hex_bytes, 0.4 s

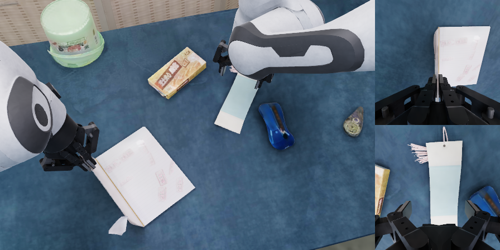R 131 779 533, -4 100 -2, 91 3 -41, 85. L -204 712 281, 26 96 -10, 78 -15 61, 3. Camera 859, 0 89 46, 100 0 0

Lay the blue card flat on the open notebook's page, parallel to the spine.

85C85C8797D58337E40007A98208307D47ED85DFFF
